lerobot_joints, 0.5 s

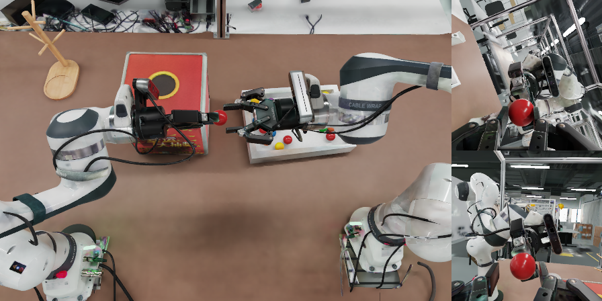R joints 58 -29 -6 -151 124 131 -142, 235 -21 476, -2 100 2, 100 2 8, 53. L joints -30 -30 -21 -151 -128 124 61, 237 14 476, 1 -100 0, -34 0 94, 34. Camera -73 23 1027, 38 -5 -92, -9 -100 2
{"right_j1.pos": 57.6, "right_j2.pos": -29.4, "right_j3.pos": -5.7, "right_j4.pos": -151.5, "right_j5.pos": 124.2, "right_j6.pos": 131.3, "right_j7.pos": -142.2, "right_grip.pos": 62, "left_j1.pos": -29.6, "left_j2.pos": -29.6, "left_j3.pos": -21.5, "left_j4.pos": -150.8, "left_j5.pos": -127.9, "left_j6.pos": 123.7, "left_j7.pos": 61.1, "left_grip.pos": 40}

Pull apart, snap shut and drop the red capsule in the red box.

{"right_j1.pos": 58.2, "right_j2.pos": -27.7, "right_j3.pos": -5.4, "right_j4.pos": -149.8, "right_j5.pos": 125.2, "right_j6.pos": 132.7, "right_j7.pos": -143.6, "right_grip.pos": 62, "left_j1.pos": -29.6, "left_j2.pos": -29.6, "left_j3.pos": -21.5, "left_j4.pos": -150.8, "left_j5.pos": -127.9, "left_j6.pos": 123.7, "left_j7.pos": 61.1, "left_grip.pos": 0}
